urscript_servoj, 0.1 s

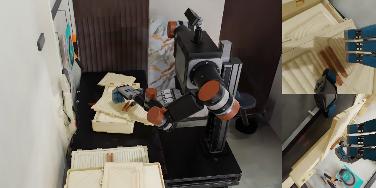R joints 93 -99 -8 30 -135 -95 -76, 188 -63 84, 83 -16 -53, -54 -7 -84, 51, tips -99 -60 140, -109 -125 141, -82 -141 138, -55 -156 134. L joints -136 -103 -11 63 55 -15 94, 418 -86 122, 20 1 -98, 86 -47 17, 44, tips -100 63 137, -103 121 138, -76 136 136, -45 144 128. Camera 501 1559 1322, -9 -82 -56, -99 11 0
servoj([1.6261, -1.7363, -0.1364, 0.5176, -2.3602, -1.6611, -1.3351]) # right
rq_move(164) # right
set_thumb([-0.099, -0.060, 0.140]) # right
set_index([-0.109, -0.125, 0.141]) # right
set_middle([-0.082, -0.141, 0.138]) # right
set_ring([-0.055, -0.156, 0.134]) # right
servoj([-2.3811, -1.7940, -0.1930, 1.1030, 0.9520, -0.2561, 1.6449]) # left
rq_move(178) # left
set_thumb([-0.100, 0.063, 0.137]) # left
set_index([-0.103, 0.121, 0.138]) # left
set_middle([-0.076, 0.136, 0.136]) # left
set_ring([-0.045, 0.144, 0.128]) # left

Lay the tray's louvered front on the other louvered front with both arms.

servoj([1.6316, -1.7402, -0.1347, 0.5130, -2.3573, -1.6588, -1.3302]) # right
rq_move(159) # right
set_thumb([-0.099, -0.060, 0.139]) # right
set_index([-0.108, -0.125, 0.141]) # right
set_middle([-0.081, -0.141, 0.138]) # right
servoj([-2.3709, -1.7944, -0.2017, 1.0997, 0.9699, -0.2494, 1.6400]) # left
rq_move(173) # left
set_thumb([-0.100, 0.062, 0.137]) # left
set_index([-0.103, 0.122, 0.138]) # left
set_middle([-0.076, 0.137, 0.136]) # left
